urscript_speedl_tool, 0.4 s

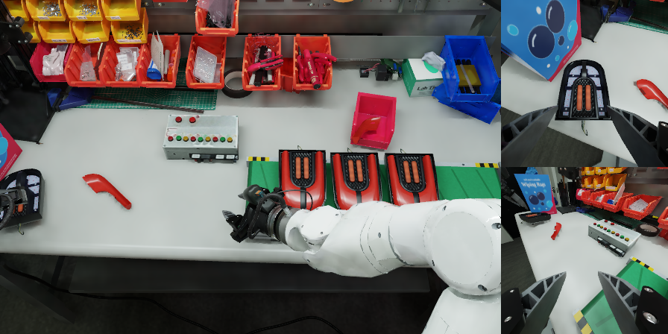R -66 858 472, -64 53 55, 65 0 76, 50. L -605 863 493, -13 86 49, 97 0 25, 75. Camera 965, -3 83 56, 100 4 0

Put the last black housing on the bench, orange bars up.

speedl(in_tool([-0.001, 0.000, 0.000, 0.00, 0.00, 0.00]), a=5) # right
rq_move(99) # right
speedl(in_tool([0.009, 0.002, 0.057, 0.01, -0.15, 0.00]), a=5) # left
rq_move(15) # left
